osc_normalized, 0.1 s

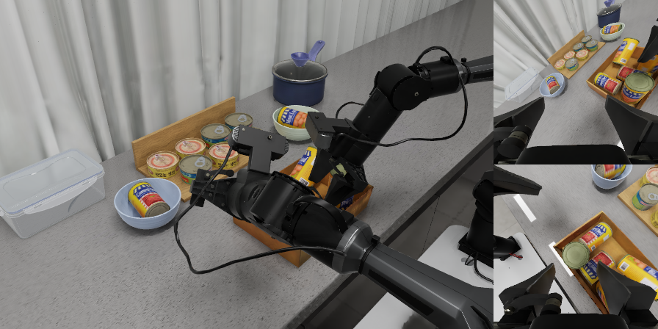R 215 42 129, 29 41 -86, 82 -58 0, 70. L 267 208 182, 75 -39 -53, -61 -71 -35, 99. Camera -145 590 623, 58 -58 -57, -71 -71 0

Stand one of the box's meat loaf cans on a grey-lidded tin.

[0.004, 0.009, -0.017, 0.000, 0.000, 0.000, -0.38, 0.000, 0.000, 0.000, 0.000, 0.000, 0.000, -1.00]
